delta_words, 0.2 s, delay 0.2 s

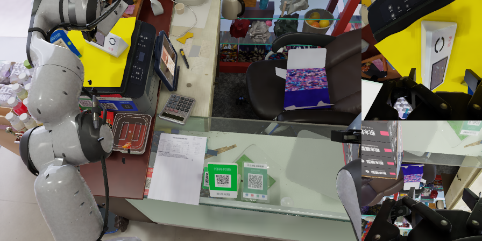R 389 719 322, 5 87 49, -100 2 7, 89. L -391 745 821, -16 94 30, -55 17 -82, 89. Camera 1104, -9 87 48, 99 11 0

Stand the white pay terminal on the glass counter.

L left 3 down 19 away 5 tipaway 0 open 1
